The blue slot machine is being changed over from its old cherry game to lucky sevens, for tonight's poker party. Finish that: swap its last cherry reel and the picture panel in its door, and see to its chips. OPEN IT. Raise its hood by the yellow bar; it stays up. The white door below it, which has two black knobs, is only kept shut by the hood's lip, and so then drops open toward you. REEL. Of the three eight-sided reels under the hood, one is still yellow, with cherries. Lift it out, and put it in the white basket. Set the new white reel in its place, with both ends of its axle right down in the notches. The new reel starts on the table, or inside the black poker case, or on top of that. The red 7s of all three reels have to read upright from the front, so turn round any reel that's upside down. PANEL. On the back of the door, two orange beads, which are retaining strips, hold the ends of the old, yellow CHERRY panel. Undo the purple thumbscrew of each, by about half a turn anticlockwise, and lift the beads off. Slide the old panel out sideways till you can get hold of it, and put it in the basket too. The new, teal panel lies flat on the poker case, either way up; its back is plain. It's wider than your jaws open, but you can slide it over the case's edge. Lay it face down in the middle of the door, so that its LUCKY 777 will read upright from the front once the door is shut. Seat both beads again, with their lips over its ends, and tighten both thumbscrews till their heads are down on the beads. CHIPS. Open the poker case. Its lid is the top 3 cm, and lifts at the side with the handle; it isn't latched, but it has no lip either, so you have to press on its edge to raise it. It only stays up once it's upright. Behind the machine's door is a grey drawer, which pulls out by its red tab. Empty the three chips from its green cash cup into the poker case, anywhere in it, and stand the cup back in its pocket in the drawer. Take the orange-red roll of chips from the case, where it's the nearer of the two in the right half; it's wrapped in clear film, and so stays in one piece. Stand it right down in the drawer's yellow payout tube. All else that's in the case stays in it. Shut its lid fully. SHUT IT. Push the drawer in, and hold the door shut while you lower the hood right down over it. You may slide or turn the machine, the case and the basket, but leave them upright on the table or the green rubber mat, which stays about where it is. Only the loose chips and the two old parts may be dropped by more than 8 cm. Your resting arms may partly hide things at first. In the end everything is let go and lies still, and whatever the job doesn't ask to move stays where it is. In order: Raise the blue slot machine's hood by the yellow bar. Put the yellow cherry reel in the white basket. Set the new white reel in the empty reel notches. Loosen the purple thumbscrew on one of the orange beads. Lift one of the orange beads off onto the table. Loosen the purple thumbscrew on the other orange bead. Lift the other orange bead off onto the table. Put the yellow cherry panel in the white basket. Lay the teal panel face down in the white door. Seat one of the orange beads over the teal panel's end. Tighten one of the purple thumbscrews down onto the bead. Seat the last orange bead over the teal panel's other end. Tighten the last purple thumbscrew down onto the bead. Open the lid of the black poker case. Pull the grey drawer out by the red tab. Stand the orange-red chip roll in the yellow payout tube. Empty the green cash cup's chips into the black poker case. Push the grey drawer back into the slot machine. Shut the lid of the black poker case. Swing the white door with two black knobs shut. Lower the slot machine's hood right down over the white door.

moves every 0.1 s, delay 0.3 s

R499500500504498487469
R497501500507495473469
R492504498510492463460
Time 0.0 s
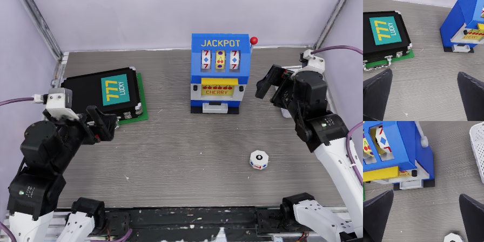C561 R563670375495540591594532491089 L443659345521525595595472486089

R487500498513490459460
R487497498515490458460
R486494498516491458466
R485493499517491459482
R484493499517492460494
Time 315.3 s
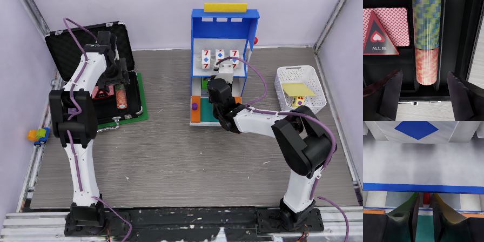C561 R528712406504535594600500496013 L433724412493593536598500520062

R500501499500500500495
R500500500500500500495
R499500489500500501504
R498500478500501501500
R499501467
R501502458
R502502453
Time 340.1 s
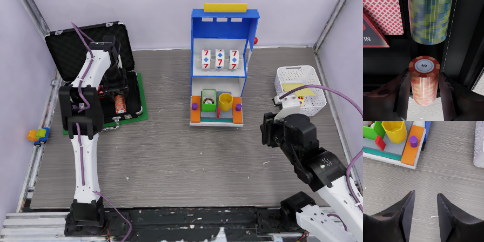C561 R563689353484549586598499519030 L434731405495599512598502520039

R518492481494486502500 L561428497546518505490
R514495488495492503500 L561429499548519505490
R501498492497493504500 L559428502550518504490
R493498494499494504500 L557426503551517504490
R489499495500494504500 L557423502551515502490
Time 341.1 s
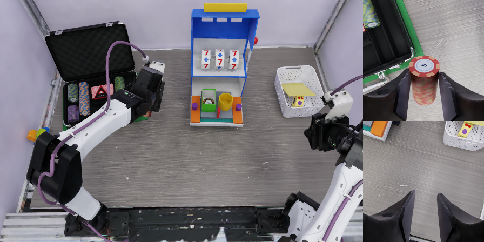C561 R587681344481558579597497525030 L469704386502565576597519482039

R498500499 L567398480549503468490
L564398476547502466490
L557406476541503467490
L552419477536503470490
L543436481528504475490
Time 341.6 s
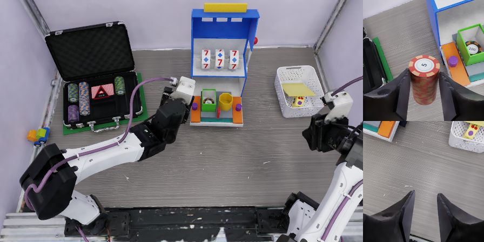C561 R585680343478558579596500527030 L495689378520524595595518475039

L538446484523505478490
L531455493516506481490
L527459502512507482490
L527461510508508483490
L531461514507510484490
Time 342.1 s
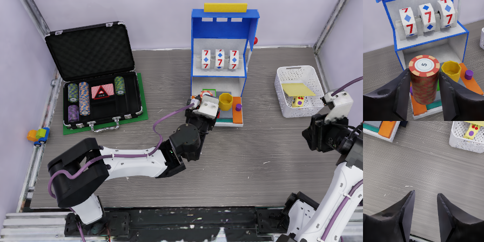C561 R585680343477557579596500528030 L515681372528492596596512473039

L532462518506510484490
L532466519506511485490
L533469519505511487490
L534471518504511488490
L531469516505510488490
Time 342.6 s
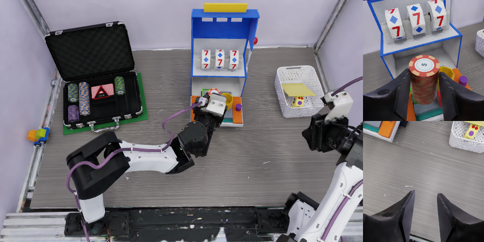C561 R585680343477557579596500528030 L522684377530490595595510471039

L527465514505509487490
L522461507506508487490
L518457502507507487490
L516454498507506486490
L515452497507506486490
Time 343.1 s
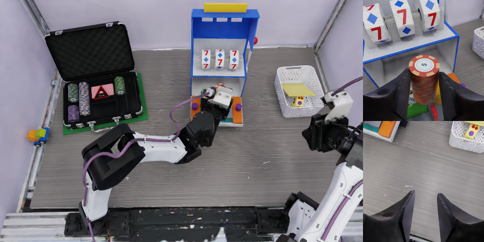C561 R585680343477557579596500528030 L528690386534493594594509467039

L515452497507506486490
L515453497507506486490
L513456497507505488490
L508465496506504490490
L503476496504502493490
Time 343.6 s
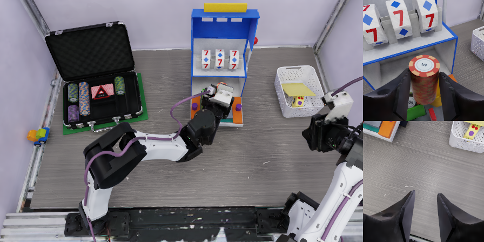C561 R585680343477557579596500528030 L529690386535493593593509466039

L499483497503501495490
L498487498502500497490
L498489498
L498491498
L498494499
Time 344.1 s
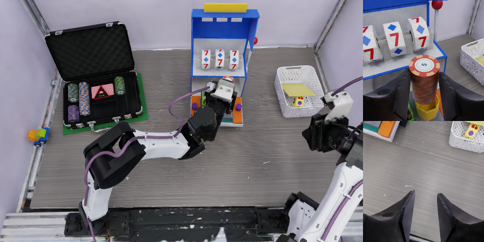C561 R585681343478558579596500527030 L532682387538485591592502462039

L499498499
L500502500
L500504500
L500504500
L500504500
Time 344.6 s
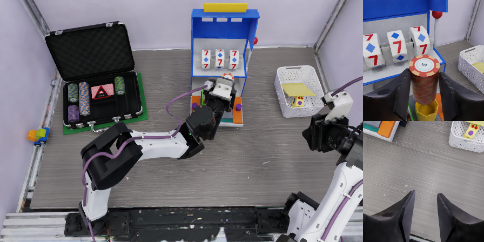C561 R585681343478558579596500527030 L532678386537483591592500462039

L500505500
L500504500
L500504500
L500504500
L500504500
L504508501502500507490
L507513502505499514490
L511517503506500518490
L514522504506500519490
L517527505506501519490
L518529505506501519490
L516528504505501516490
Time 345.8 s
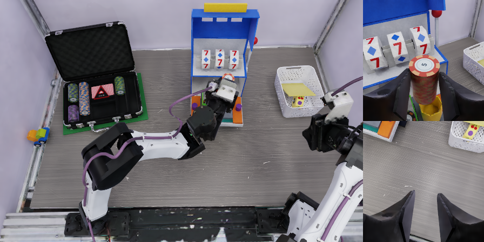C561 R585680343478558579596500527030 L532678386538483591592508463039

L515524504505501512490
L511522503503501507490
L508522503502501504490
L506518503
L505514502
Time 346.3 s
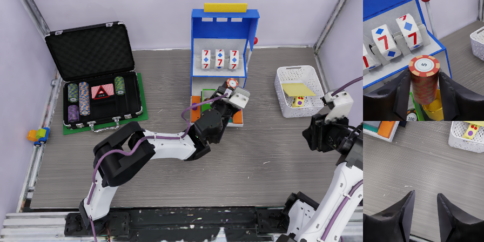C561 R585680343478558579596500527030 L536686387541486590589529464039

L505511502
L505510502
L505511502
L505511501
L504510501
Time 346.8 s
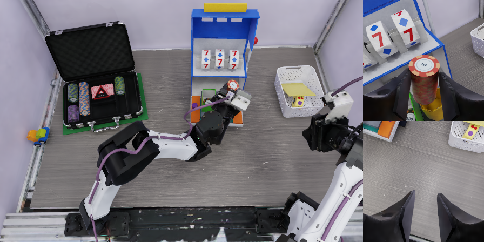C561 R585680343478558579596500527030 L537688388542486590588530464039

L503506501
hold
L500496500
L500496501
hold
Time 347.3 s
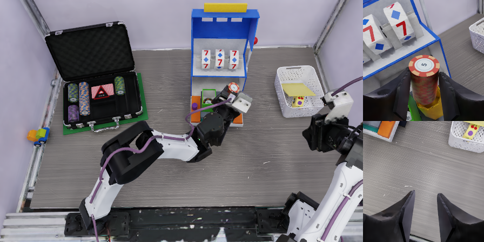C561 R585680343478558579596500527030 L538692388543487589587532463039

hold
hold
hold
hold
L498503501
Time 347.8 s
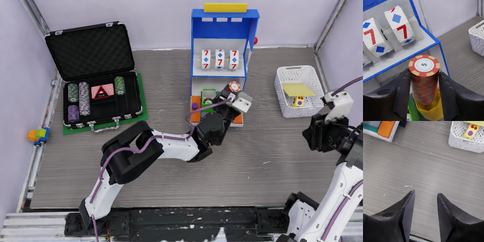C561 R585680343478558579596500527030 L538691388543486589587531463039

L498505501500500499490
L498508502
L497511502
L500513500
L503513497
L502511497497500498490
L500508499496500494490
L497506502495500491490
L494506503494499488490
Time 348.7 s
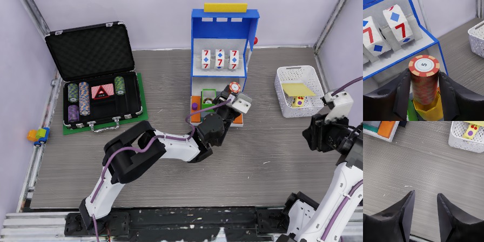C561 R585680343478558579596500527030 L539692388543485589588531463039

L491506504493499487490
L490506503493499486490
L488508504492499486490
L485510505492499487490
L483511505492498488490
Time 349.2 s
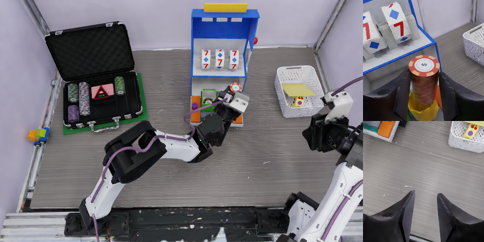C561 R585680343478558579596500527030 L540692388543484589589522461039

L482512504492498488490
L484512503494498492490
L485512502496498494490
L487510502497498497490
L488510501497498498490
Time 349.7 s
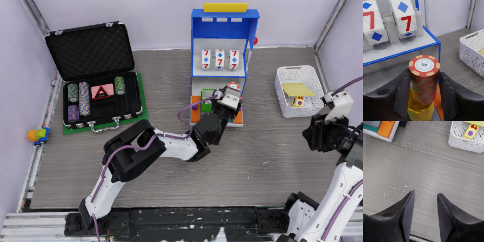C561 R585680343478558579596500527030 L538693389541484590591505460039

L489510501497498499490
L489511501497498500490
L489511501497498500490
L489511501497498500490
L491509501497498500490
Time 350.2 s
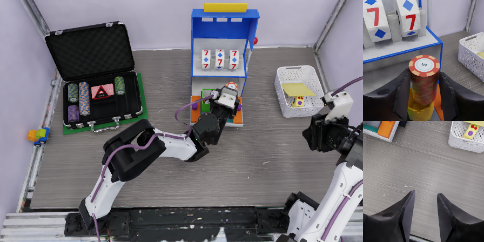C561 R585680343478558579596500527030 L537694389540483590591502460039

L493509501497498502490
L495509501497498503490
L496509501497499504490
L497508500498499504490
L498508500498499504490
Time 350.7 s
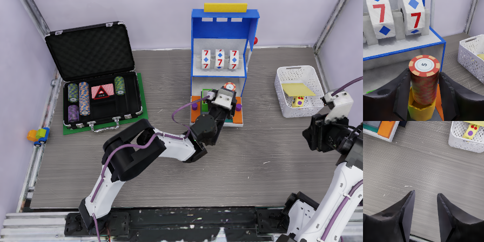C561 R585680343478558579596500527030 L535694389539482590592498460039

L500508500498500504490
L501507500499500504490
L502499500
L501495500
L501495500
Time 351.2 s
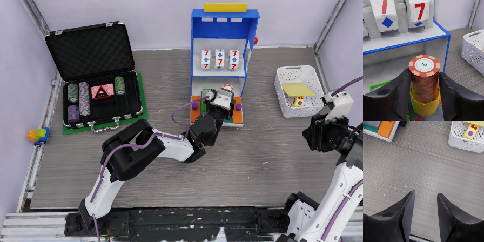C561 R585680343478558579596500527030 L534697389539486591592500461039

L501495500
L501495500
L501495500
L501495500
L501495500
L501495500
L500495501
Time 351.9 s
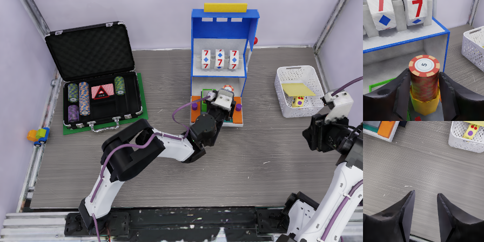C561 R585680343478558579596500527030 L534697389540487591592502460039

L501499501501499497490
L501503500502499496490
L501509501501500497490
L501516501
L501515500
L501511500
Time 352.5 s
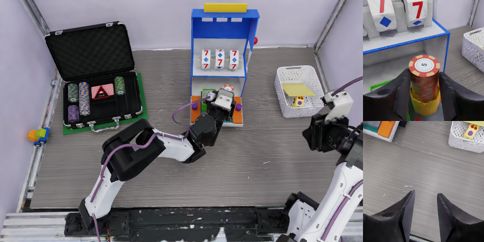C561 R585680343478558579596500527030 L534697389539485591592502461039

L501507500
L501505500
L501505500
L501506500
L501505499
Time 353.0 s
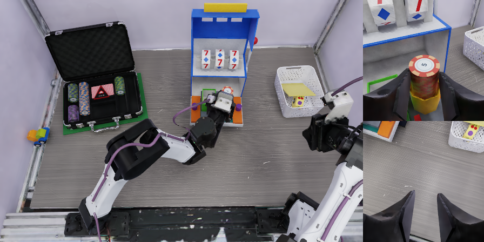C561 R585680343478558579596500527030 L534700390539484591592502461039

L501505500
L500504500
L500503499
hold
L500501500499500500514
L500500500499500500510
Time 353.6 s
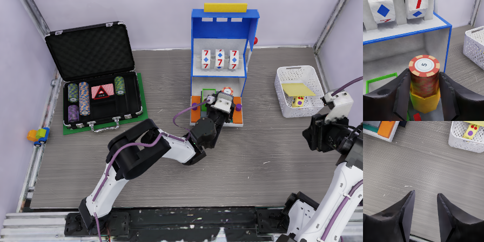C561 R585680343478558579596500527030 L534701390538484591592501461039

L500500500499500501509
L500503500
L500505500498500503500
L500505500498500503500
L497502492498500503500
